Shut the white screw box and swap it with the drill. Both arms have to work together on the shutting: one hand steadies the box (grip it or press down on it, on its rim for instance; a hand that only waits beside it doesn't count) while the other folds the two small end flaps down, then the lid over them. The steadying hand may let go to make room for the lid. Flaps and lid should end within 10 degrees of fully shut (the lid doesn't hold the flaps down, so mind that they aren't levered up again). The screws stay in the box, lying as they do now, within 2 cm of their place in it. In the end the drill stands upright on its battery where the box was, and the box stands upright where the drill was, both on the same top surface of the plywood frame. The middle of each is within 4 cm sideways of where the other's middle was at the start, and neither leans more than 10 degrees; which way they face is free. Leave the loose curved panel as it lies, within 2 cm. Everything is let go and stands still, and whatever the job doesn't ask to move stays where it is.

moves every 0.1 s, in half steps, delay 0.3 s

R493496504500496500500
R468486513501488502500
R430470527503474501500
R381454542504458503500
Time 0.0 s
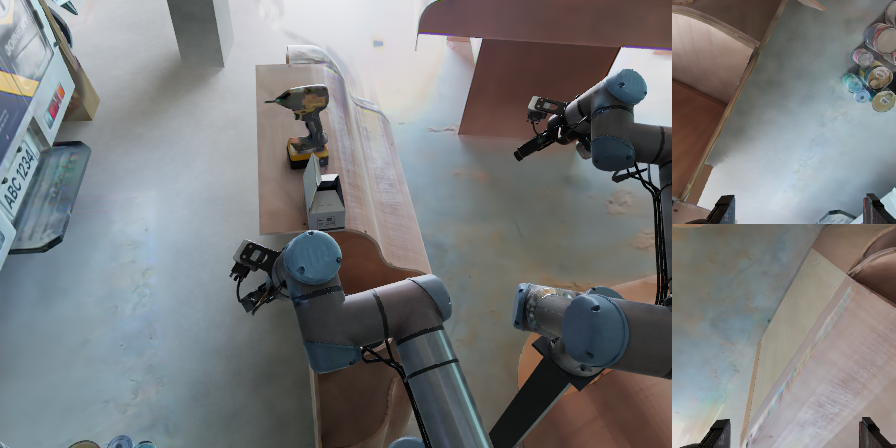C550 R622719492471588538418498443088 L472715386472588539419500441088

R325442552506442503500
R267438554507428505500
R304452541506440506500
R260456528506432506500
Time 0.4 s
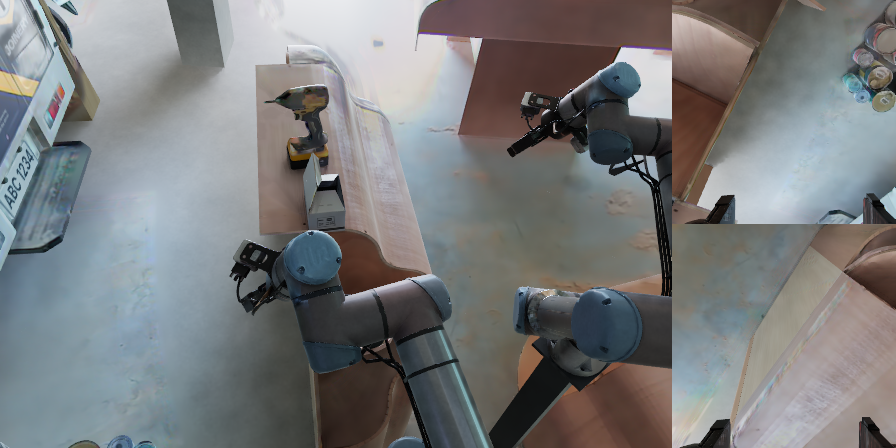C550 R615716494467587536423498436088 L472715386472588539419500441088

R218466505507424508500
R266474497506438506500
R221484472506430506500
R289492471503450505500
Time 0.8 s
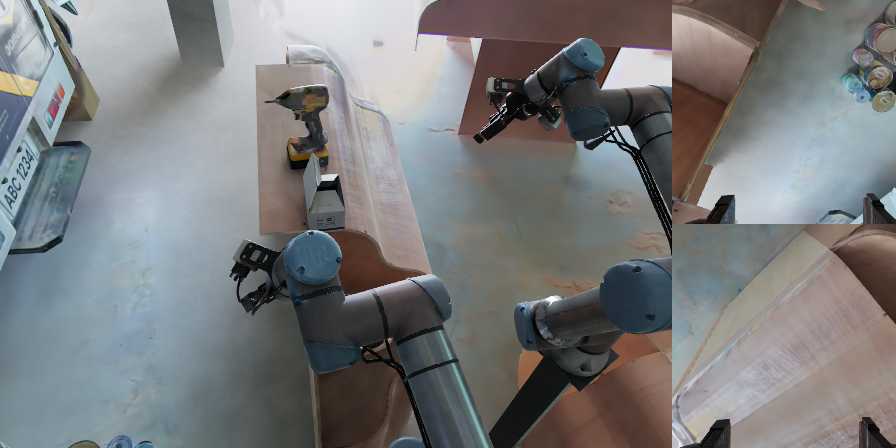C550 R590709500456586528444498417088 L472715386472588539419500441088

R246500442504442507500
R213510412504436507500
R264510421504446507500
R248520393504442507500
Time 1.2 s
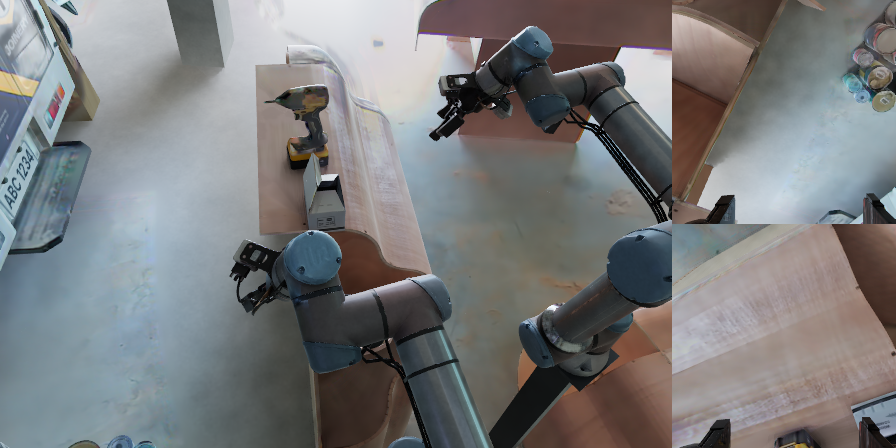C550 R559707498448584516468498405088 L472715386472588539419500441088

R258526377502444508500
R313522399501458506500
R330524397500462504500
R373520417500472504500
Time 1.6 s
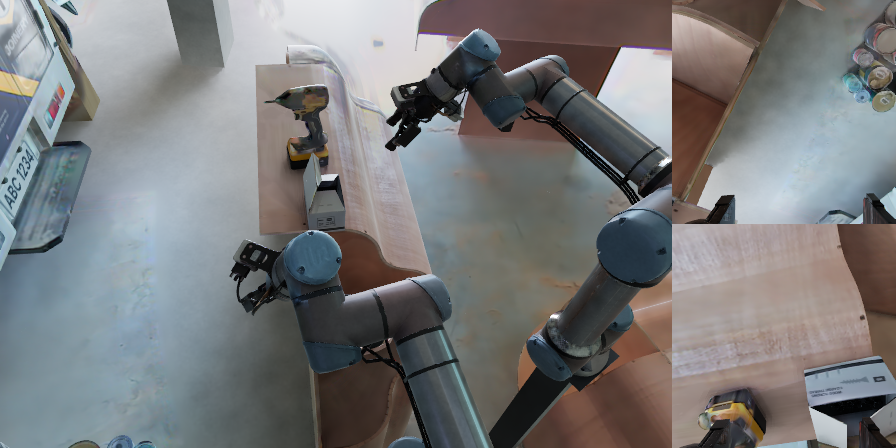C550 R529708489443582504491499400088 L472715386472588539419500441088

R412514439501480502500
R445508462501488502500
R471504480500492500500
R485502490
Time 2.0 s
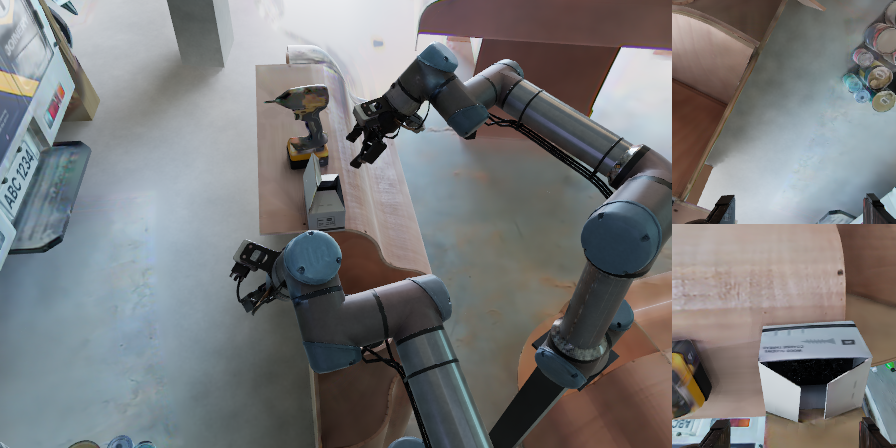C550 R508711477442581495508499400088 L472715386472588539419500441088

R493500495
R496500497
hold
hold
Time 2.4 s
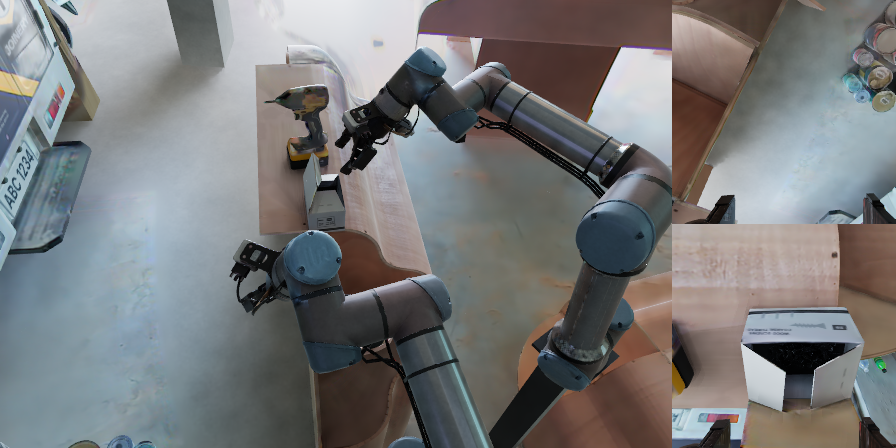C550 R503712473442581493512500401088 L472715386472588539419500441088

hold
hold
hold
L499500507
